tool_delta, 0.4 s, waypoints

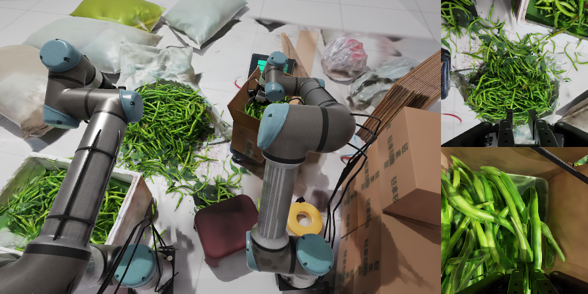R 174 898 871, -17 98 14, -91 -21 36, 8. L -373 608 620, -2 89 45, -100 0 -5, 25. Camera 1228, 0 82 57, 100 0 0

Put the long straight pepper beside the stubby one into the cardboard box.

R501499510500500500516 L500500500500500500499
